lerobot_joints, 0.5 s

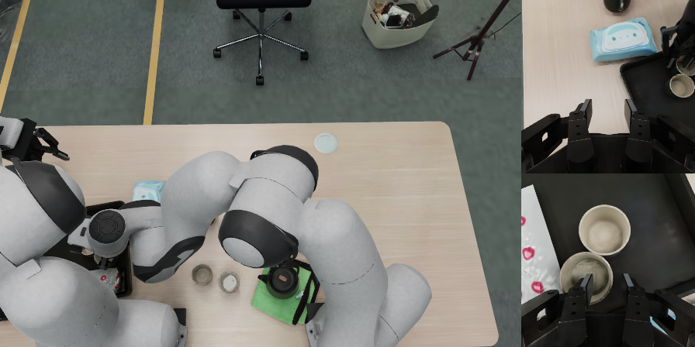R joints 40 40 27 -114 -48 164 -20, 225 373 50, 8 31 -95, 98 -21 2, 32. L joints -3 8 42 -124 -26 108 109, 410 472 208, -4 -47 -88, -98 18 -6, 38. Camera -29 -23 1151, 39 -3 -92, -4 -100 1
{"right_j1.pos": 39.6, "right_j2.pos": 39.7, "right_j3.pos": 27.1, "right_j4.pos": -114.2, "right_j5.pos": -48.0, "right_j6.pos": 164.3, "right_j7.pos": -19.7, "right_grip.pos": 38, "left_j1.pos": -3.1, "left_j2.pos": 8.4, "left_j3.pos": 41.7, "left_j4.pos": -124.5, "left_j5.pos": -26.4, "left_j6.pos": 108.1, "left_j7.pos": 109.4, "left_grip.pos": 45}

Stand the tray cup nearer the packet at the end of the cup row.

{"right_j1.pos": 41.2, "right_j2.pos": 41.2, "right_j3.pos": 25.7, "right_j4.pos": -112.3, "right_j5.pos": -48.5, "right_j6.pos": 164.7, "right_j7.pos": -19.1, "right_grip.pos": 0, "left_j1.pos": -3.1, "left_j2.pos": 8.4, "left_j3.pos": 41.7, "left_j4.pos": -124.5, "left_j5.pos": -26.4, "left_j6.pos": 108.1, "left_j7.pos": 109.4, "left_grip.pos": 45}
